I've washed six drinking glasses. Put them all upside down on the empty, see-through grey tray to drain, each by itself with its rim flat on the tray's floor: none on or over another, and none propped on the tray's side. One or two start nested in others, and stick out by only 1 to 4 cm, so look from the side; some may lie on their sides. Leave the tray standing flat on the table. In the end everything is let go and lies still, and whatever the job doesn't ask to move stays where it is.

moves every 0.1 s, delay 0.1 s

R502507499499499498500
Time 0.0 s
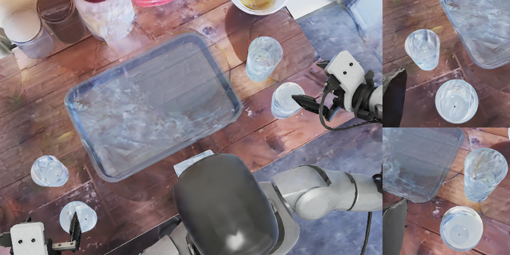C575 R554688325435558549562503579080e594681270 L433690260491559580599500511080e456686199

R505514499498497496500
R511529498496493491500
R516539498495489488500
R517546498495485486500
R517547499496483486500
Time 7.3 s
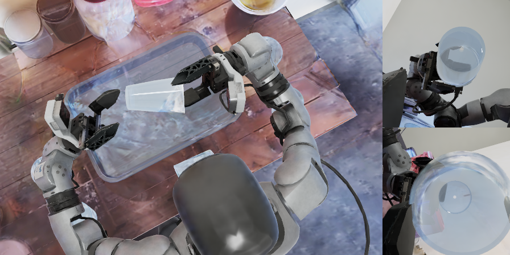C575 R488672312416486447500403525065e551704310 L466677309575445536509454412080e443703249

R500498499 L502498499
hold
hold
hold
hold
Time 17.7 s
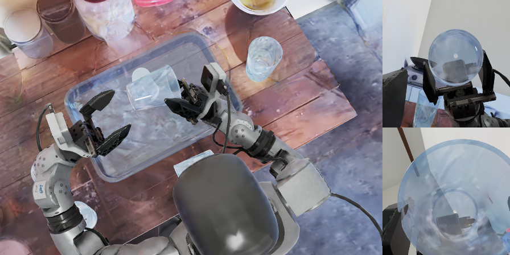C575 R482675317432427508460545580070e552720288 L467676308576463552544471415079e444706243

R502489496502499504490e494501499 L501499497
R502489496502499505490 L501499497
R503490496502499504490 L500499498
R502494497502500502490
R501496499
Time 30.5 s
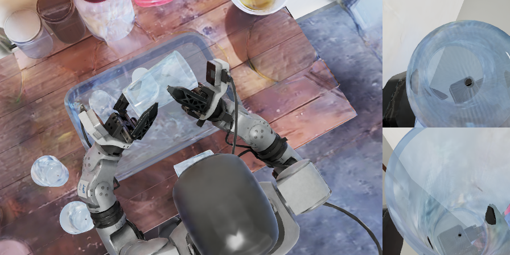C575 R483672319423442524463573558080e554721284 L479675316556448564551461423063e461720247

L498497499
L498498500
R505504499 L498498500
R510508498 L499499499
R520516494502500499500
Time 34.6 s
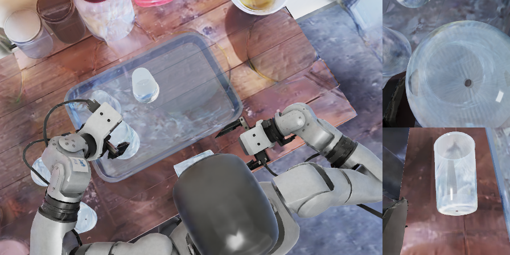C575 R516727295421552468454484588080e586700277 L457718305538583541575498434063e437685245

R481524494 L500516500
R474533490 L501519501
R472534488499499500500 L501516502
R475531487 L501512503
R480524488 L502509502
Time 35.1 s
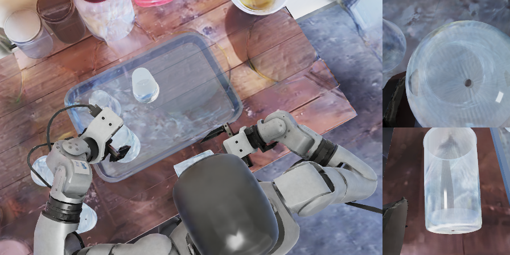C575 R506738293420551469455484588080e581707279 L456725305538583541576498435063e437688244

R482518488 L502509501
R489510491499498499460 L502505500500501500518
R495505494499498500460 L502505500499501500518
R498501496499499500460 L501505499499500500515
R498500496500499501460 L502504498
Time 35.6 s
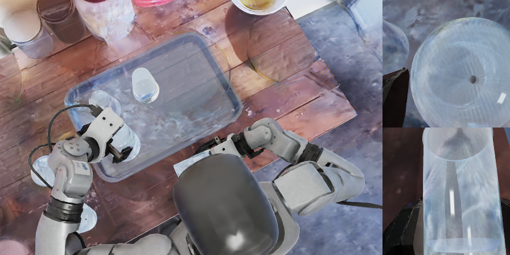C575 R501742291421551468454484587051e577711279 L456726305537583542576499435078e437690244

R498500497499499500460 L503503498
R498500496499499500460 L503502499
R499500497 L503502499
R500492497 L501499498
R500485498 L500495497
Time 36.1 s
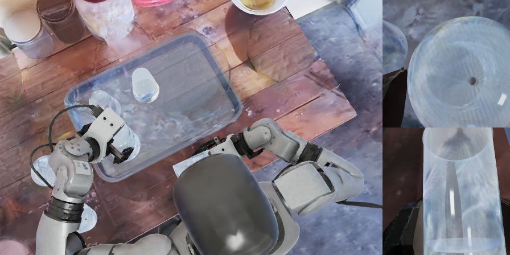C575 R501742291421552468454485588051e577710281 L457726305538583542576499435078e437689244

R499469504504497499490 L498489496
R496455512509496500490 L497482496
R495452523518491497490 L495476494
R495456530524488494490 L493474492500499499500
R496466536528486491490 L484477487501494498500
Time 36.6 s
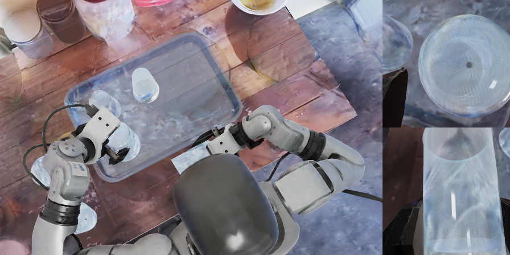C575 R500727297428562470444473578051e576706291 L454719303536583542576500435078e437686241

R496474537527486489490 L477481483501490497500
R496482538527487488490 L470486479502488497500
R496487541528488488490 L468486480503487497500
R496491543529487487490 L465488481503486497500
R495491544529486487490e482466525 L464487483503486498500
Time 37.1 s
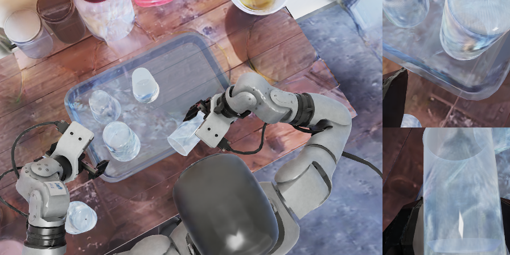C575 R498719312446583485422458547051e567694309 L441716293530583547587497450078e437680231

R495493545529487487490e482466521 L463489483502487499500
R496495545529487486490 L462490482501487500500
R494497544528486486490 L462491483501487501500
R493496547529486486490 L463492483500488502500
R493496548529486486490e478478510 L466494486500490502500
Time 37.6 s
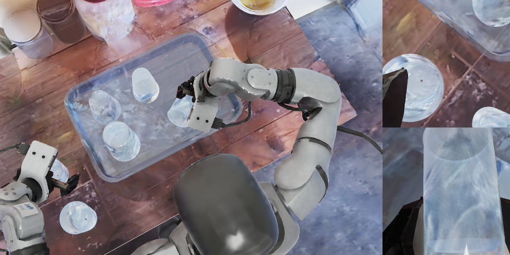C575 R495718329466593511407465510051e558684317 L426715284520584550595496468078e439676224

R492496548530485486490e478478508 L468497487499491503500
R492499548529485486490 L473502489498492503500
R492502547528485485490 L477507489496493503500
R492504544525486487490 L485510493497495502500
R492504541523488489490 L491511495498497501500
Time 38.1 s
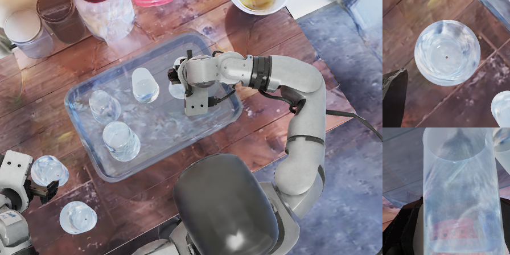C575 R492721346480590540404490475051e549679320 L416715281513585550597499477078e439675223

R495505531517492493490 L495508497
R495505523513495496490 L496503498
R496498516508498500490 L497501498
R496493511505500502490 L497500498
R496488509503501503490 L497500498
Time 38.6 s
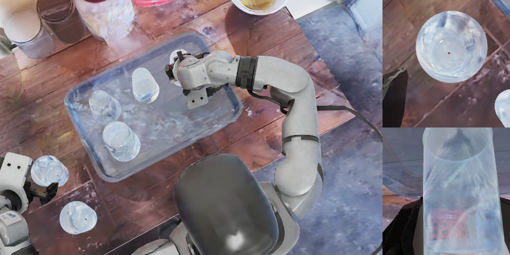C575 R491727352484585550406502465051e544680320 L416718280513586550597498478078e439676223

R496487508503501503490 L497499498
R496487508503502503490 L497499499
R496487508503501503490 L498498500
R496488507503501503490
R496491505
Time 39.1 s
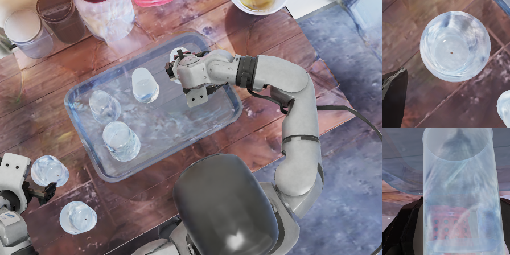C575 R491725354483584551406502466051e544680320 L415717280512586550598499478078e439676224

R498495503
R499498501
hold
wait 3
R501505500 L499498501501497500500
R500509500 L498495501503493500500
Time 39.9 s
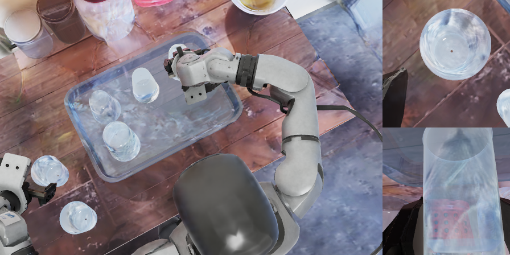C575 R490724354482583553406501466051e544680320 L415718280512586549598499479078e439677224

R500517500 L500513508504494499500
R501523499 L504529516504498499500
R502522499 L506539519
R502517499 L504541513
R500513499 L502532510
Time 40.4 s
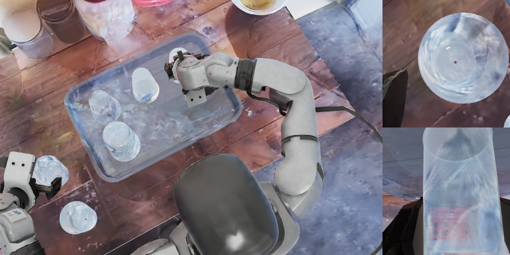C575 R490730355481583553406500466051e544682320 L415728284510584553599498485078e439683225

R500513498 L502526510
R501510498499500499530 L502515506500501501460
R501507498499500499530 L502507504500501500460
R501505498499500498525 L500501502500501501460
R501506497499499498507 L501501502500500500460
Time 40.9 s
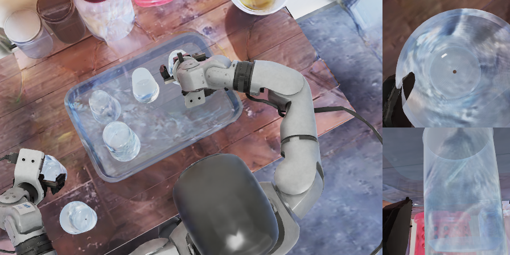C575 R490732355481583553406500467079e544684319 L415734286509585552599499485066e438688228

R501505496 L502501501500500500460
R502505496 L502501501
R502505498 L502501502
R502496496 L502496501
R503487494 L502492501
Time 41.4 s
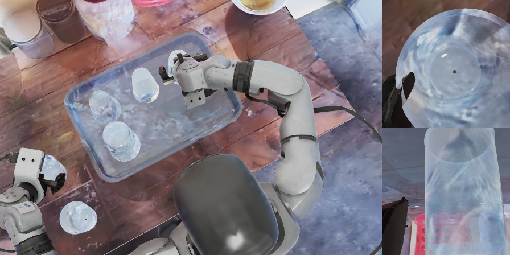C575 R490733355482583553406501467079e544683320 L415734287509585552599499485066e438687228

R502473488495501503500 L503482501501501499490
R500462484490501507500 L502473502502501498490
R499462480481502514500 L507461507506503496490
R498467477474502518500 L512456510508504492490
R497471476470502522500 L520452513511505487490
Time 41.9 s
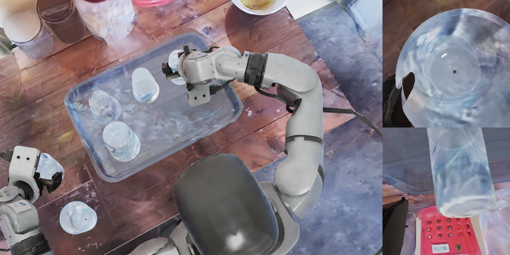C575 R493721350476589540405487471079e549678320 L416725287512584553599496484066e438684228

R496472477469502523500 L524450515513506484490
R497473479468503523500 L528451515514507481490
R496474480468502523500 L530452515515507480490
R496473480468502523500 L531456515515508479490
R497472482468502524500 L533459516515508479490
